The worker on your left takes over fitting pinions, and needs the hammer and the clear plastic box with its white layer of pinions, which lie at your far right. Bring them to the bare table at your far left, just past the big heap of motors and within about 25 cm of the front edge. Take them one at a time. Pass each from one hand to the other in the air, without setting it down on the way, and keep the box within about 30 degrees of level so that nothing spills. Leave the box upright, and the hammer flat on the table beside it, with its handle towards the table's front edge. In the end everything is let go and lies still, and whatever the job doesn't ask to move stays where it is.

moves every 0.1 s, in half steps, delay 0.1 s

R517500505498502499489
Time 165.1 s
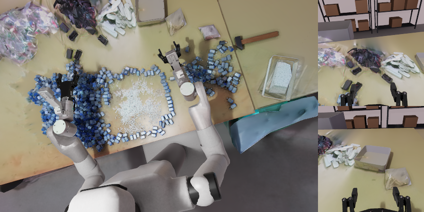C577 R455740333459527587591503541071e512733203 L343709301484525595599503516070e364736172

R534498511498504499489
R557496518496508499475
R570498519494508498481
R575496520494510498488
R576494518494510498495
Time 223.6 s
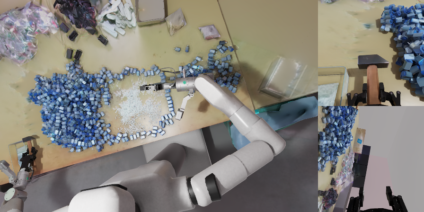C577 R435709280400500495501403476045e552698225 L251756202477556580596500528024e320663134

L499514498
L499508498
hold
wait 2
L500508500
L502516501
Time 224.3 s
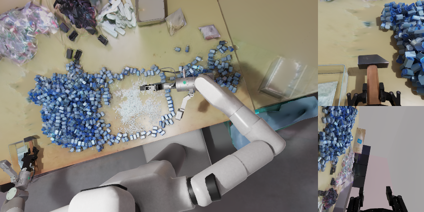C577 R435709280400500495501403476045e552698225 L251759202477556579596500528024e319665136

L506534502
L508548502
L510554501
L510552501
L505540497
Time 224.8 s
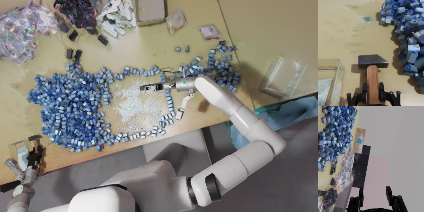C577 R435709280400500495501403476045e552698225 L252767203476555580596500529024e317670142

L505530497
L501518496
L501510498
L500504500499500502514
L500500500499500502512
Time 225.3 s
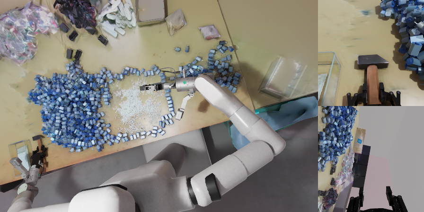C577 R435709280400500495501403476045e552698225 L252773203477556579596500528025e317674146

L501502498500500500511
L501500498
hold
L502502499
hold
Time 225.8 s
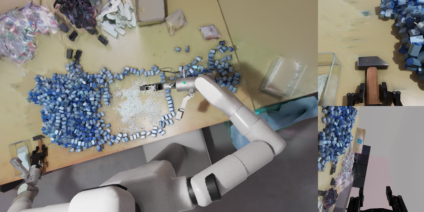C577 R435709280400500495501403476045e552698225 L252772203476556580596501528035e317673146

L501496498498500499506
L501492496500500500506
L501460488
L506436479
L500406469
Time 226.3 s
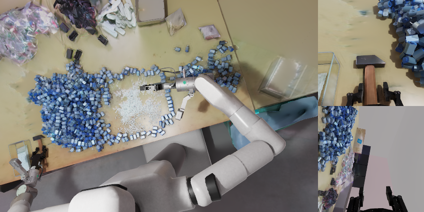C577 R435709280400500495501403476045e552698225 L254769201478557579596500527041e318670142

L504394468
L502414478
L500438485
L503472497
L500488500
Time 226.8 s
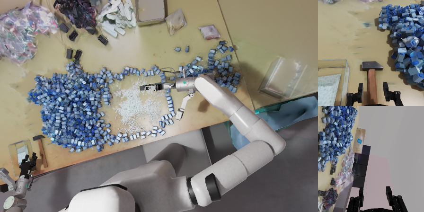C577 R435709280400500495501403476045e552698225 L255751194476556579596501528041e324657128

hold
hold
hold
hold
hold
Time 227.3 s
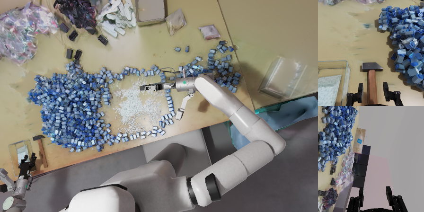C577 R435709280400500495501403476045e552698225 L255750194476556580596501528041e324657127

hold
hold
hold
hold
hold
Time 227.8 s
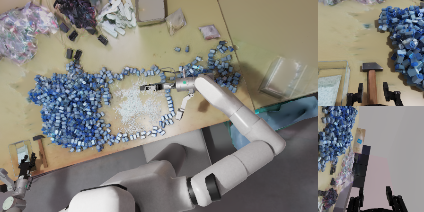C577 R435709280400500495501403476045e552698225 L255750195476556580596501528041e324657127

hold
hold
hold
hold
hold
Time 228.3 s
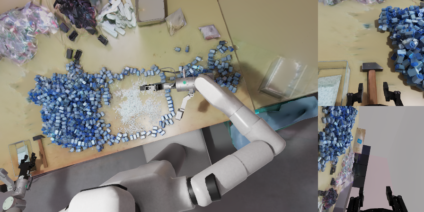C577 R435709280400500495501403476045e552698225 L255750195476556580596501528041e324657127

done
